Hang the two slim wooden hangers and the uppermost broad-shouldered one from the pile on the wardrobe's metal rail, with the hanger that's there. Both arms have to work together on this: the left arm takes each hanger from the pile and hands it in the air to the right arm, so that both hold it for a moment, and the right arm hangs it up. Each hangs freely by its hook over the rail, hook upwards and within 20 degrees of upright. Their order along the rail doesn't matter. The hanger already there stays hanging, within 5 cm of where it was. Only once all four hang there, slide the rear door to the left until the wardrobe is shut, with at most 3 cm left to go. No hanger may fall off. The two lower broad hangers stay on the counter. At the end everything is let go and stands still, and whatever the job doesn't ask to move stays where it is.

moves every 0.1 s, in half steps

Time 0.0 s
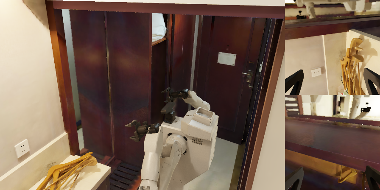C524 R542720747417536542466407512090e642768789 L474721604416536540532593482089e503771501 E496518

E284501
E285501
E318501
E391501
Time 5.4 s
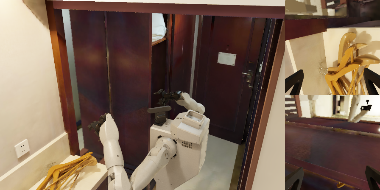C524 R525720738417536544466407513090e627768777 L416731605454581535570558459089e467748500 E457518

L408520495486496474500e483434526
L405526486485494476500e484434526
L404536477483492475500e486434527
L406538467483488475500e488436528
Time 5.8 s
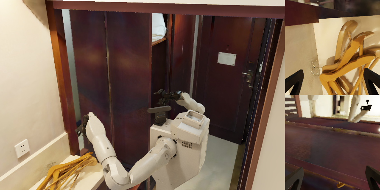C524 R525720738417536544466407513090e627768777 L396739601471593524582537457089e464735506 E457518

L410534456485486478500e490436528
L413530446484484480500e492438529
L419524435484484484500e496440528
L423518429486482486500e499442527
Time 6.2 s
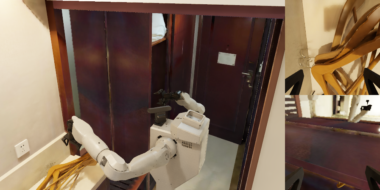C524 R525720738417536544466407513090e627768777 L381747591483598512590521462089e462725510 E457518

L434510424487482489500e501446526
L439502419486482491500e501450526
L447494420487482493500e504452525
L456488421489484496500e505456523
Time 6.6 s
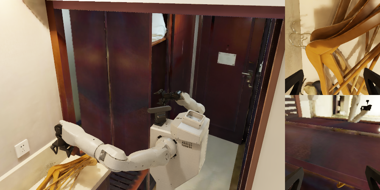C524 R525720738417536544466407513090e627768777 L367750572490600500596510473089e463715515 E457518

L463484425491486497500e506460519
L469480432492486499500e506466519
L476480441492488499500e505470517
L482482454494490500500e504476512
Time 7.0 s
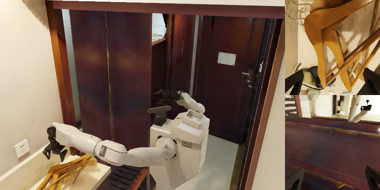C524 R525720738417536544466407513090e627768777 L362748559492599494598507482089e464710518 E457518

L489484466496494501500e503482510
L494490481e502488505
L498494493e501494503
L501496498
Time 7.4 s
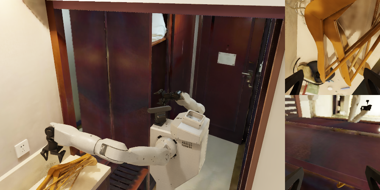C524 R525720738417536544466407513090e627768777 L361747556492599492598506483089e464708519 E457518

hold
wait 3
L491510497498498495495
L483522494496498492495
L463552485489500483480
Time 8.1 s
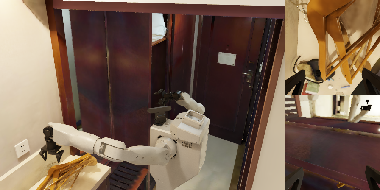C524 R525720738417536544466407513090e627768777 L358747554494599491599504484080e462707522 E457518

L451580483485502476483e438486586
L438598476481500470474e420494608
L431604474478500471484e407514620
L444606478483500475490e419526599
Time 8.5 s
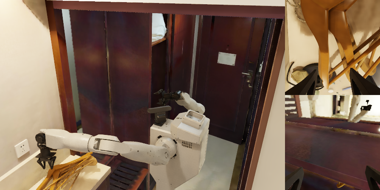C524 R525720738417536544466407513090e627768777 L351759551506599485598491484048e453707533 E457518

L457612477484500480500e432532580
L475610474489500483500e452528553
L490598480493500491500e471520528
L500558487495500496500
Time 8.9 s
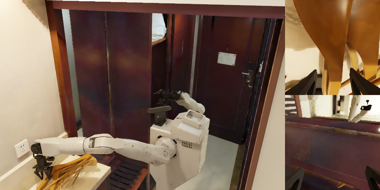C524 R526720738418536544466407513090e627768777 L347777547515596478597481484048e445710542 E457518

L504522499
hold
Le502492507
L498500499500500500460e500494506
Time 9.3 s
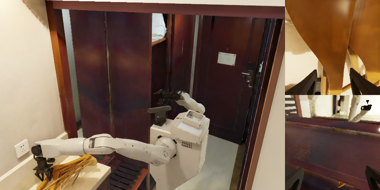C524 R526720738418536544466407513090e627768777 L348779547515597479597481484048e445710542 E457518

L499498502500500500460
L499500502500500500466
L500500500500500500475
L500502500500500500475
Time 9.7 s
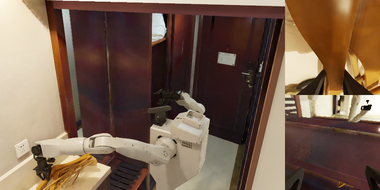C524 R526720738418536544466407513090e627768777 L348779547515597479597481484025e445710542 E457518

L500502500500500500475
L500494500
L503484499
L509464499
L514446496501500503490e521460507
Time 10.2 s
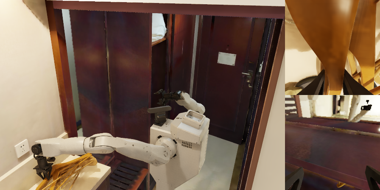C524 R526720738418536544466407513090e627768777 L349776547516597479597481484025e447708542 E457518

L523428500504500508490e540440501
L530414506502500511490
L538412518507502515490
L543418515507502515490
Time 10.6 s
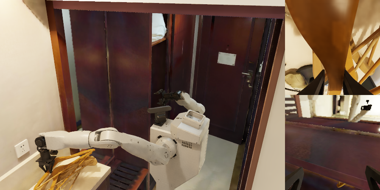C524 R526720738418536544466407513090e627768777 L354762548509598482598488484025e455697540 E457518

L536442506506500513490e558448484
L528460504504500508490e543456498
L513474505
L503488510
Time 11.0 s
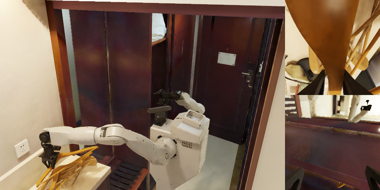C524 R525720738417536544466407513090e627768777 L359754547504599483599494484025e463691538 E457518

hold
hold
L502504501
hold
hold
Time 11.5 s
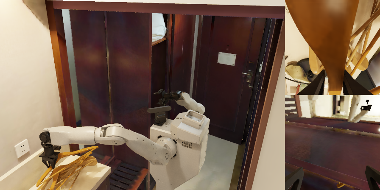C524 R525720738417536544466407513090e627768777 L359754548504599483598493484025e463690537 E457518

R497504497496496501500 L511496512503504503490
R493506495489494502500 L519490526504508506490
R488512492475488504500 L543474553506516513490
R484514490466482507500 L558456571510522520490e580452477
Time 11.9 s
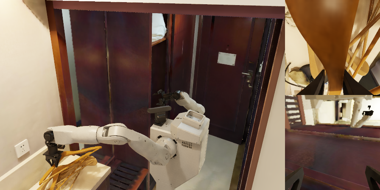C524 R523722735414539534466408520090e627771777 L363754554499599487597498477025e468688535 E457518

R483516488461478508500 L573446589513526524490e595450470
R483514488459480509500 L579440600513530524490e596456468
R491506495475490506500 L558456571509520518490e569474473
R489506494477488505500 L563458575509522518490e566482468
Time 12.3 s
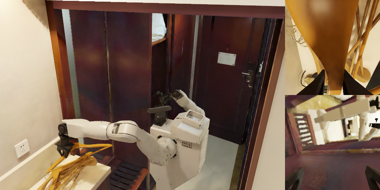C524 R520725733410541513466413537090e627780775 L375747569485599495592512463025e482681530 E457518

R483512488468482508500 L566456583510524520490
R480518485459476507500 L574454592514528522490
R484514490459478509500e512556477 L573448593515528524490
R482512490461478510500e513548475 L569452592515528522490
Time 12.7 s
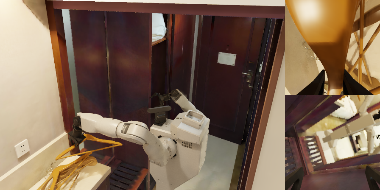C524 R516728729408536488463423552090e627789772 L388739588471596507581528448025e494680524 E457518

R479522488460478505500 L567458592514528520490
R477522486458478504500 L566462595517530519490
R481514487459478509500 L566462597517530519490e518524466
R483512488461478509500 L564464597519530517490
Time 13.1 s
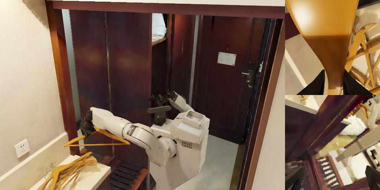C524 R511732726411526464456439566090e628799768 L401731607463589524564544437025e499682519 E457518

R483512488459478509500e511538474 L561464598519530517490
R481512487459478507500e512530477 L559470597520530515490
R479520488460478505500 L559468603523532514490
R479520488459478507500 L557470603523534512490
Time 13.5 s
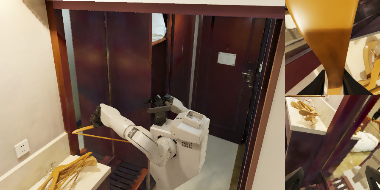C524 R507735722417509444447456572090e629806764 L413724628461580545543560432025e498685516 E457518

R481514489459478509500 L553474601521532512490
R481514489459478507500 L553476603521532512490
R481512489459478507500 L550480605522532510490e452514511
R481512489459478507500 L552482605522534510490e447514513
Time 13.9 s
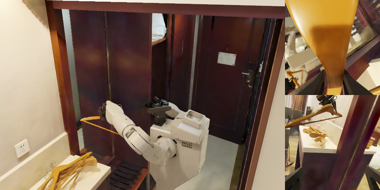C524 R503738719428487432436475573090e628812760 L424717650467567566521574436025e492687517 E457518

R480512491461480508500 L548482604524534510490
R480510491461480508500 L545484601522532510490
R481510489461478510500 L549482602520532509490
R481512489461478510500 L548482604519532511490
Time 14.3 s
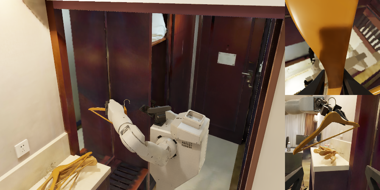C524 R499741716440464428426492566090e625816759 L435711671480552583501585447025e483686523 E457518

R481510489461478508500 L550482606519534511490
R482508490461478508500 L548482606519534511490
R482508490461478510500 L543480606521532512490
R482508491461478510500 L544482604519530511490
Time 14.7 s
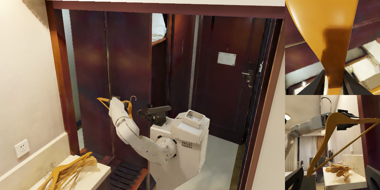C524 R494745713453442433416506554090e618822758 L446705692498537593482591463025e476682535 E457518

R482506491461478510500 L545484603519530511490
R482504491461480510500 L537486587516526508490e454492571
R482506491461480510500 L529490574513522507490e459498562
R485504495467482510500 L515494548509514503490
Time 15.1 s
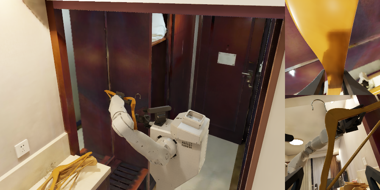C524 R491747711464426443409514539090e609832753 L454702707512528595472593476025e469680548 E457518

R488502498471486509500 L504496531506506502490
R494500498481492506500 L504498514
R496500499488494504500 L506490508
R497500501495496502500 L501494503
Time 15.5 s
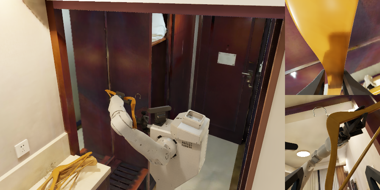C524 R489748710471417452406516530090e603840746 L455703710514526595471593479025e466680551 E457518

L499494502
L499494502
L499494502
L499496502
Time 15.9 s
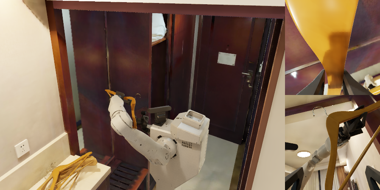C524 R489748710471417453406516529090e602840746 L455703710514526596471593479025e466680551 E457518

hold
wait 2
R496494488500502500495
R492486476498502499495
R484468450499502497482
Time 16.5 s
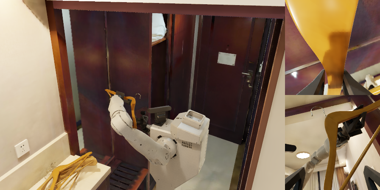C524 R487747708470417454406518530081e599841746 L455702711514526596471593479025e466679551 E457518

R479454427500502500485
R480440425499502502480
R478434435499502502489
R481434451501500503487
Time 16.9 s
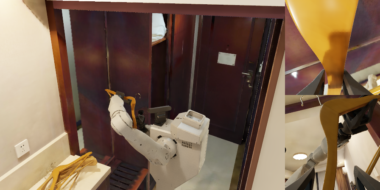C524 R482737694468417455407520530055e585845744 L455702711514526596471593479025e466679551 E457518

R484434461501500504494
R487444470
R492454474
R495470483
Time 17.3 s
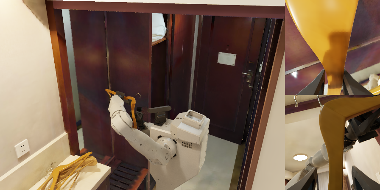C524 R479726689469416455407518531050e572845744 L455702711514526596471593479025e466679551 E457518

R495484490
R498494495502500501460
R498500495503500499460
R499502496501500498463
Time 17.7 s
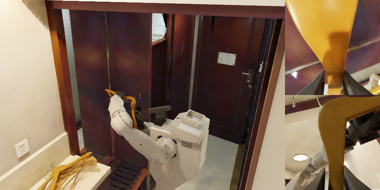C524 R479725689469416455406518531026e569845744 L455702711514526596471593479025e466679551 E457518

R499502497500500500474
R499502497500500500475
R499502497501500498475
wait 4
L498500499500500500531
L498502499500500500531
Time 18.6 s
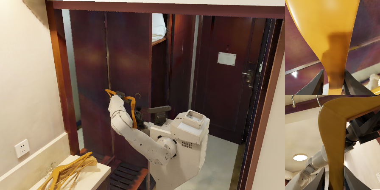C524 R478725689469416455407518531026e569845744 L455702711514526596471593479028e466679551 E457518

L501502498500500500527
R503498503 L501504498497500501507
L501504498
hold
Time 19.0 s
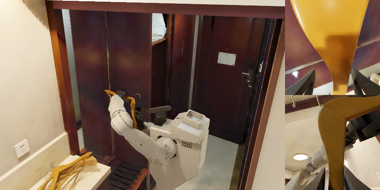C524 R478725688468417454407519530026e569845744 L455702711514525596471593480054e467679551 E457518

L500504500
L498498482
L495494465
R513496507502502505490 L485484423499496497500
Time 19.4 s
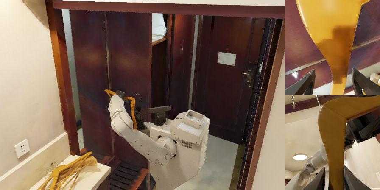C524 R478725688469417455407519530026e570845744 L454701707514527595470593478054e468681547 E457518

R523492512503506510490 L470484392495490496500
R555482525508512520490 L461486376492480493505
R577476535512516525490 L460486378489474490505
R601470546516520533490 L460500384482470490507
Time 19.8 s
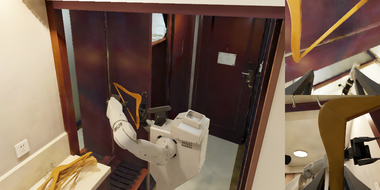C524 R491720694478415452408502540026e576843746 L445702684501537593479591464059e474688528 E457518

R610468549517524536490 L454508389481466489505
R614468550517524538490 L451514392479462488507e533542431
R612470550515524535490 L453516392479462488505e529540440
R604470553514524532490 L452516394479462486508
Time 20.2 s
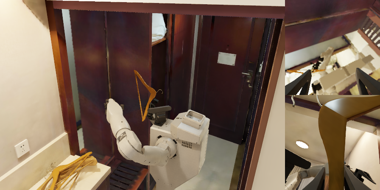C524 R514712705492417445421472554026e587841749 L434707662481553582499584445067e481695516 E457518

R602470559512526532490e536506487 L450520394477462486506
R594472571506528525490e533512478 L453514397477462488507
R588474582502530520490 L452514396477462488505
R574480596494532511490 L448514395479462488507
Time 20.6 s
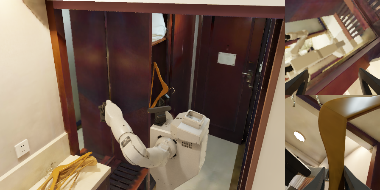C524 R535706719495419441441455567026e595842746 L424713640468570564524571434075e488698510 E457518

R567482606490536505490 L448516395477462488505e525506483
R558486618482538498490 L448518395477460488507
R551488628477540494490 L447518397477460488505
R542496635472536490490 L446524394475460487507
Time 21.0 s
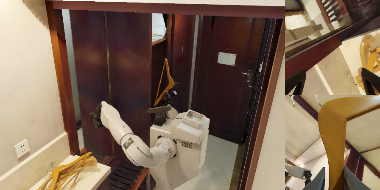C524 R547702742480413454462463585026e602844740 L414719618461583540549555432083e492697508 E457518

R537500638470534489490 L447520397476460490505
R528508639469532487490 L446524401479460486506
R523512641467530484490 L447530403483458483500
R513520644464524483490e521500488 L445534409489456483500
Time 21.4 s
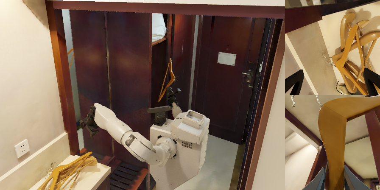C524 R553702770465408480480486597026e608845737 L403724598462591517571541443089e496693510 E457518

R507524644462522482490e519498494 L444542411491456482500e491490514
R504528646460520482490 L444548413494454481500
R502530645460520480490 L443548414494454481500
R500530644459518479490 L445548415494454481500
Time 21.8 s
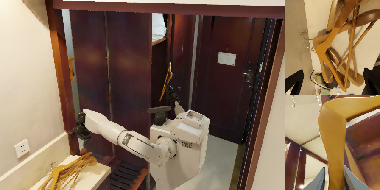C524 R554708800453413513495517598026e613843737 L392733580471596502590528468089e493691513 E457518

R497526641460518480490 L444546417494454481500
R495522636462518482490 L446548418494456481500
R492520633461516484490e506466542 L447550420497456480500
R487516627459516484490e500462549 L456542432498462482500
